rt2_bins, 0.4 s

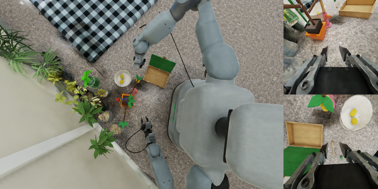R 363 -343 170, 4 15 -99, 100 -8 2, 39. L 261 85 113, 33 -66 -68, -94 -27 -19, 35. Camera 286 -44 1251, 2 -6 -100, -99 -15 -1

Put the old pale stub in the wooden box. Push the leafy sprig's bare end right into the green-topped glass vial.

0 128 113 96 115 131 134 156 112 161 123 145 129 107 165
